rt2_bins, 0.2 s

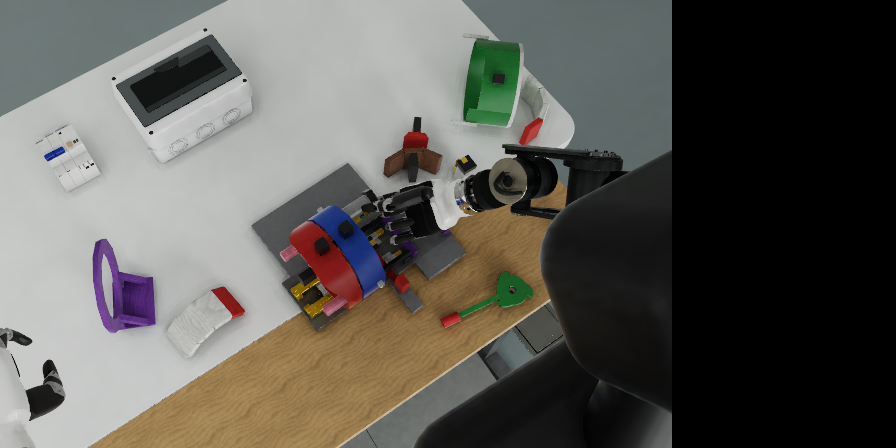R 446 -60 121, 70 67 26, 53 -23 -82, 22, tips -110 116 151, -124 163 166, -106 114 121, -122 112 104, -143 110 95. L 416 408 291, 46 -64 -61, 88 24 42, 27, tips 48 113 187, 51 175 197, 52 125 145, 71 130 131, 93 133 126. Camera 27 244 1173, 36 -22 -91, -52 -85 0

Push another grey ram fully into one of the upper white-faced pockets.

0 128 128 128 128 128 128 255 128 128 128 128 128 128 128 128 128 128 128 128 128 128 128 128 128 128 128 128 128 176 128 128 128 128 128 128 128 128 128 128 128 128 128 128 128
